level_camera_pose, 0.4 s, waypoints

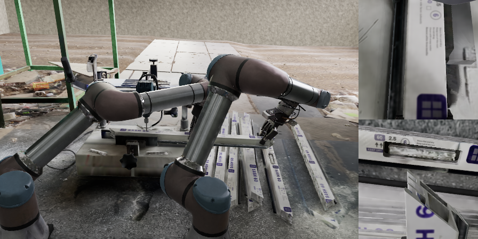R 409 627 1308, -49 87 1, -2 0 -100, 41. L 65 615 1319, -30 95 1, 2 -1 100, 42. Camera 772, 1 37 93, 100 -1 0
R602657577451587501498500400041 L516654580470595501502499600042

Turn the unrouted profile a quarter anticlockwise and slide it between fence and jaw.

R600656577450587501498500400001 L515655580466594501502500600002
